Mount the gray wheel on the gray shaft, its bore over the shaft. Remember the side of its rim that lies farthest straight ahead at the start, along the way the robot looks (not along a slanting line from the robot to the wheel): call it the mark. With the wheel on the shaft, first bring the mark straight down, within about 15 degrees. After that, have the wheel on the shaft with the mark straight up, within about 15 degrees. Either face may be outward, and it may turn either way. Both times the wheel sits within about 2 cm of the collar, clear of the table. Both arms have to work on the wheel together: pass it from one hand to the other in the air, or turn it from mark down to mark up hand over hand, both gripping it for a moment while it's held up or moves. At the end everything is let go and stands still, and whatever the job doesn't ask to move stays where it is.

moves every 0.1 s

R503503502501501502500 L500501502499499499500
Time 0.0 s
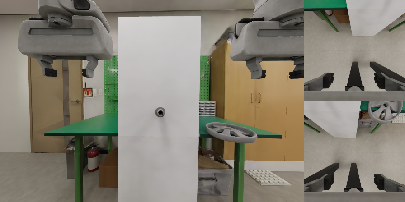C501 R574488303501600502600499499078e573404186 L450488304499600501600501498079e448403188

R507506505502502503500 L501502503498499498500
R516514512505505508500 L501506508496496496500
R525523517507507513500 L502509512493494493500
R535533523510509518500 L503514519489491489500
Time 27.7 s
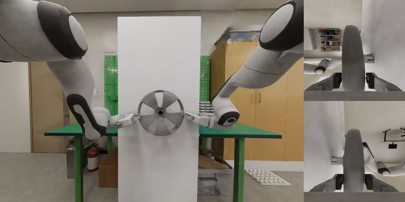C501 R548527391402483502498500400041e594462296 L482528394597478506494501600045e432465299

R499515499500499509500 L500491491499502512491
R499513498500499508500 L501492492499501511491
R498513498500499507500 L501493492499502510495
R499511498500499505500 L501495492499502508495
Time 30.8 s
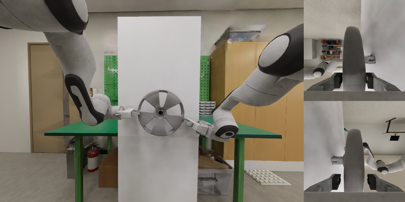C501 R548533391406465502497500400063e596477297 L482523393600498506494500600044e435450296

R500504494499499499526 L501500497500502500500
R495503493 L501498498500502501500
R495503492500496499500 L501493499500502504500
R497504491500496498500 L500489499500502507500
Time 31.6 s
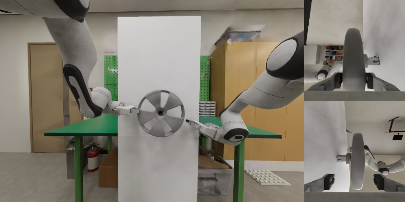C501 R557536390407465506494499400077e600479296 L481520390599511501499501600043e438443293

R504493468501494498500 L503478503501498515500
R500487460501494498500 L504479503501498515500
R496481452501495498500 L505480504501498514500
R495475447501495497500 L506480504501497514500
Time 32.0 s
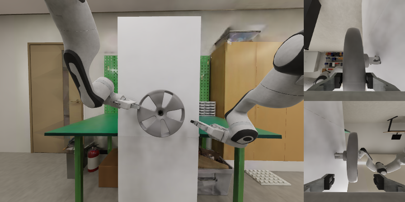C501 R564535383407463505495499400077e604474294 L482514389596529500500500600043e442434289

R494473447501495496500 L506481505501497514500
R493473448500495496500 L507481506501497514500
R491477455500496496500 L508481507501497515500
R489481461500496497500 L508482507501497515500
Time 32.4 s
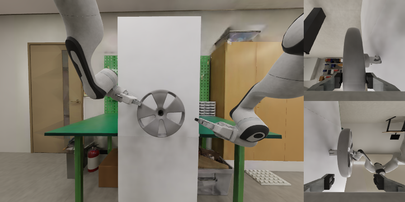C501 R566530375407464504495499400077e606464292 L484509389590543500500499600043e446428284

R487486469500496497500 L509482508501497515500
R486490475501496497500 L510483508501497514500
R485493478501496497500 L511484509501497514500
R485494481501496498500 L511484510501497514500
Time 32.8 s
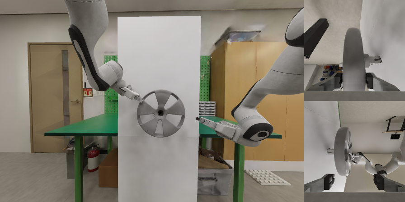C501 R566528372407464505495499400077e607460291 L487504388582557500501499600043e450423281

R486494482501496498500 L512485510501497514500
R486494483501496497500 L513485511501497514500
R487494485501496498500 L514486512502497514500
R489496488500497498500 L515486512502497514500
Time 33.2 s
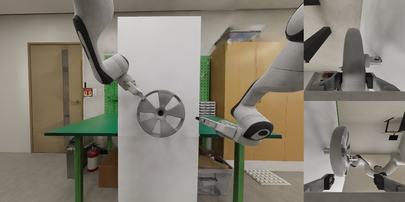C501 R565527370406465503497500400077e606457291 L489501388574567499501500600043e454420278

R492499492 L516487513502497514500
R496502496 L516487513502497514500
R500504499 L517488514502497514500
R502504501 L518488515502497514500
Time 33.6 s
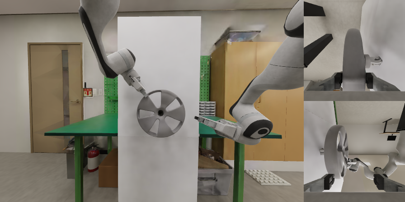C501 R562526367406466501499500400077e605455290 L493498388562578500501499600043e457418275

R502503502 L519488515502497514500
R501502503 L519489516503497514500
R500501503 L520489516503498514500
R500501503 L520490517503498513500
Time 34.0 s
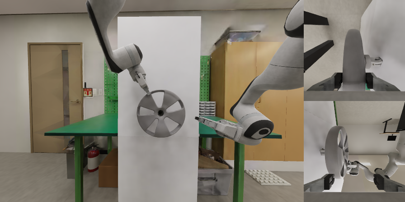C501 R563526367406466501499500400077e605455290 L497495388548588500502500600043e462417273

R500501503 L521491517503498513500
R500501503 L522491517503497513500
R500501503 L522492518503497513500
R500501503 L523493518503498514500
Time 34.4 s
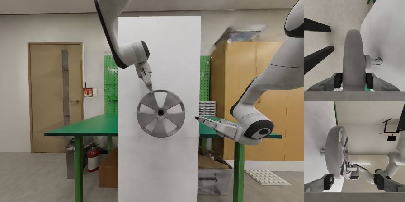C501 R563526367406466501499500400077e605455290 L501492387534594500502500600043e466417272

R500501503 L524493519503498514500
R500501503 L524494520503498514500
R499501503 L524495520503498513500
R499501502 L524495521502498513500
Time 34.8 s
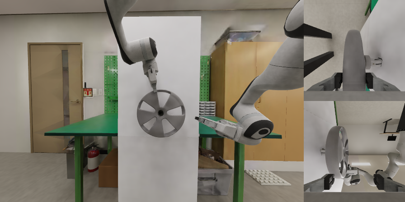C501 R563526368406466501499500400077e605455291 L506491387519598501502499600043e470418271

R499501502 L520497521502498509500
L520498521502499508500
L519498520502499508500
L519498519503499508500
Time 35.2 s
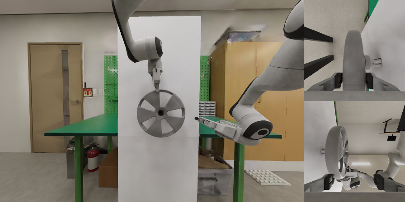C501 R562527368406466501499500400077e605456291 L508490388510599501502499600043e473420272

L517499519503499506500
L517500519503499506500
L517500518502499506500
L518500518502499506500
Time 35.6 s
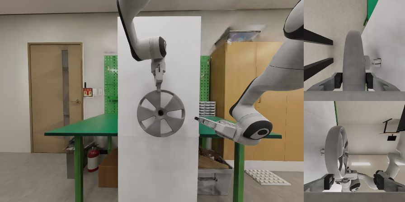C501 R562527368406466501499500400077e605456291 L510490388503600501502499600043e475422273

L517500518503499505500
L516500518503499505500
L514500517503499503500
L513500517503499501500
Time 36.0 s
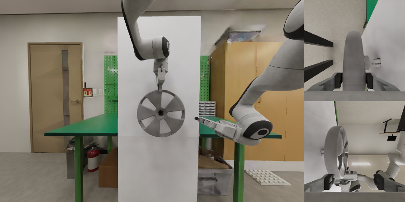C501 R562527368406466501499500400077e605456291 L512490388497600501502499600043e477423274

L512500516
L511500516
L511500516
L511500516
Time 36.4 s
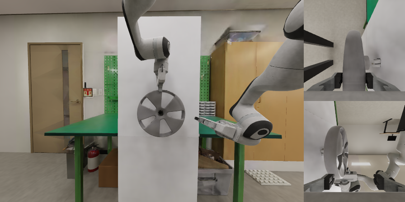C501 R562527368406466501499500400077e605456291 L513490389497600501501499600043e478424274

L511500515503500499500
L510500514503500499500
L508500513504500499500
L507500512504500499500
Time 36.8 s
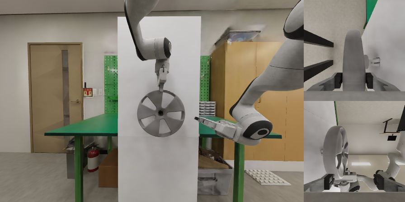C501 R562527368406466501499500400077e605456291 L514490390496600501501499600043e479426275

L505500511504500498500
L503500510503500498500
L502500509503500498500
L502500508503500498500
L502500508503500498500
L502501508503500498500
L502501508503500498500
L502501508503500498500
L502501508503500498500
L502501508503500498500
L502501508503500498500
L502501508503500498500
L502501508503500499500
L503501509503500499500
L504501510504500500500
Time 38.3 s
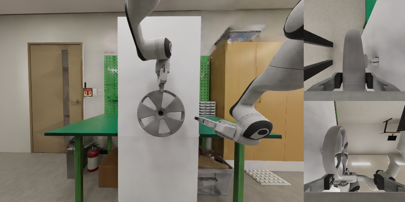C501 R562527368406466501499500400077e605456291 L515490390496600501501499600043e479427276

L505501511505500501500
L506501511506501502500
L506501511506501503500
L506501511506501503500
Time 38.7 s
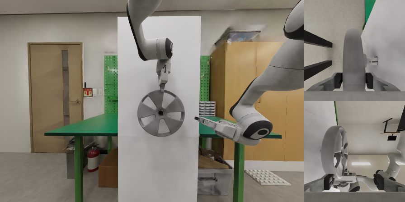C501 R562527368406466501499500400077e605456291 L516490391494600503501497600043e480427276

L505501511506501503500
L503501510505501502500
L502501510504501501500
L500500500500500500500
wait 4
L500500501
L500499503
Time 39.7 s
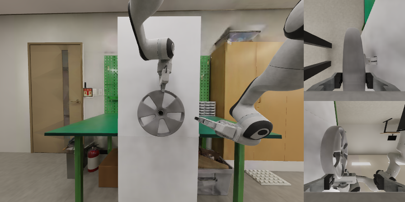C501 R562527368406466501499500400077e605456291 L516490391493600504501496600043e481428276

L499499504
L499498505
L499498506501500500500
L498498507
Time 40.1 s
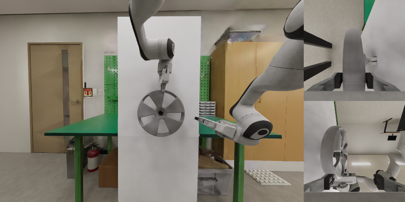C501 R562527368406466501499500400077e605456291 L517490391492600503501497600043e481429277

L498497507
L498498507
L498498507
L498498507
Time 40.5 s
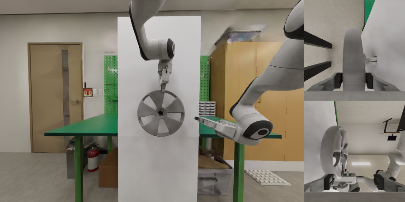C501 R562527368406466501499500400077e605456291 L517490392492600503501497600043e481429277

L498497506
L498497506
L498498506
L498498506
L498498506
L498498506
L498497506
L498498506
L498498506
L498497506
L498497506
L499497506503500500500
L500496506
L501495506503500502500
L502494506503501503500
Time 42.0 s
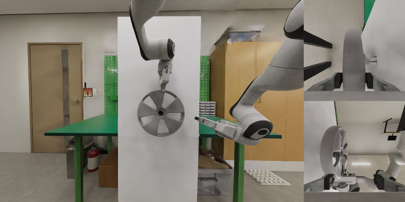C501 R562527368406466501499500400077e605456291 L517490392491600503500497600043e481430277

L503494506503501503500
L503493505502501503500
L503493504502501503500
L502493503
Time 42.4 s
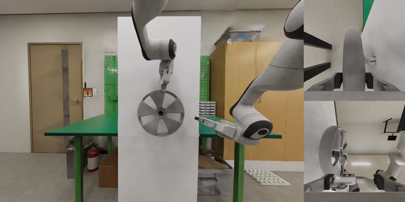C501 R562527368406466501499500400077e605456291 L518490393489599504501496600043e482431278

L501493503
L500492503
L500492502
L500492502
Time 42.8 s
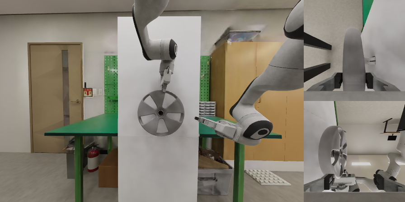C501 R562527368406466501499500400077e605456291 L518490393488599504501496600043e483432278

L499492502
L499492501
L499493500
L499493499
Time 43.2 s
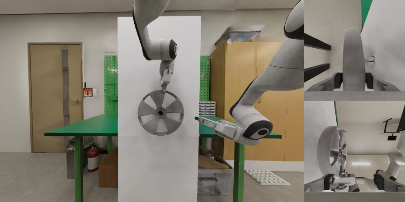C501 R562527368406466501499500400077e605456291 L518490394487599505502495600043e483432278

L500493498
L500493498
L500494498
L500494498
L500494498
L500494498
L500494498
L500494498
L500494498500500499536
L500494498500500499536
L500498497499499499524
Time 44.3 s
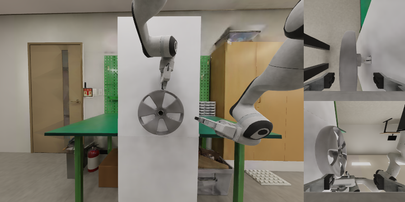C501 R562527368406466501499500400077e605456291 L518484394488599508502492600078e482431278

L499511496
L499521496496499501500
L500522497497500501500
L501517499
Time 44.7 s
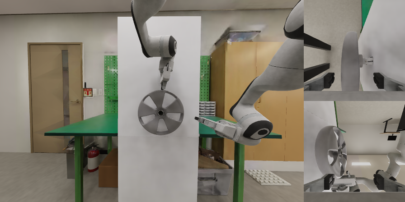C501 R562527368406466501499500400077e605456291 L517486393487599506501494600076e482430277

L503509500
L503501502
L503494502
L503490502
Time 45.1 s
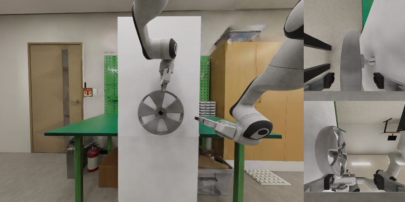C501 R562527368406466501499500400077e605456291 L518489393487599505502496600076e482431278

L503482499
L502474496
L497469484
L492465472
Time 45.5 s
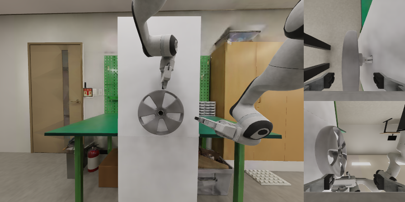C501 R562527368406466501499500400077e605456291 L519484392488599507502493600076e482429276

L482468455
L473472440
L468477434
L467482433
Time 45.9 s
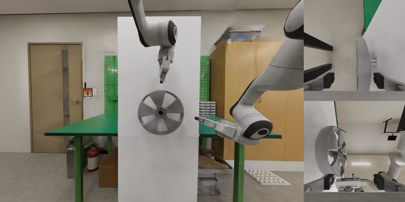C501 R562527368406466501499500400077e605456291 L514476381487599506501494600076e478417266

L473488444
L478493455
L485498470
L490500482
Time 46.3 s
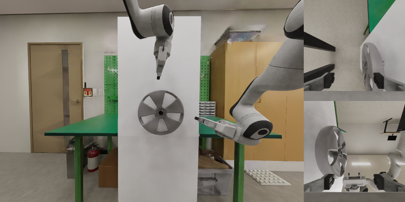C501 R562527368406466501499500400077e605456291 L509473369488599505502496600076e471408256

L493501490
L495500494
L496499496
L496497497
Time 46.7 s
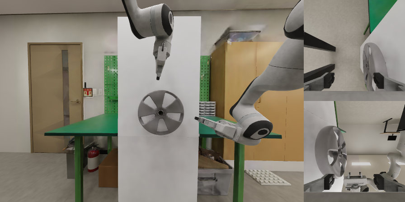C501 R562527368406466501499500400077e605456291 L508474368488599505502496600076e470407255

L496497497
L496497498
L498498499
hold
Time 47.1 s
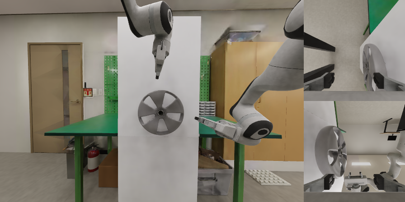C501 R562527368406466501499500400077e605456291 L507473367488599506502494600076e469406253

hold
hold
hold
hold
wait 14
